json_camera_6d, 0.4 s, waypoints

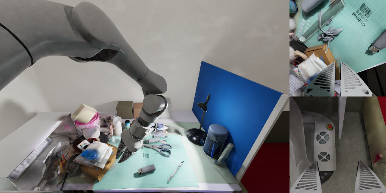R 338 612 462, 2 69 73, 100 -1 -1, 119. L -120 297 558, -49 80 34, 62 59 -51, 15. Base. Camera 574, -2 -89 -45
{"right": {"position": [0.338, 0.612, 0.462], "rotation": [0.001, -0.725, 0.688, 1.000, -0.011, -0.012], "gripper": 0.119}, "left": {"position": [-0.120, 0.297, 0.558], "rotation": [0.614, 0.041, 0.788, 0.620, 0.593, -0.514], "gripper": 0.015}, "base": [0.000, 0.000, 0.000]}

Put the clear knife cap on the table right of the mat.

{"right": {"position": [0.338, 0.612, 0.462], "rotation": [0.000, -0.725, 0.688, 1.000, -0.010, -0.012], "gripper": 0.119}, "left": {"position": [-0.141, 0.330, 0.573], "rotation": [0.617, 0.059, 0.785, 0.606, 0.600, -0.521], "gripper": 0.015}, "base": [0.000, 0.000, 0.000]}
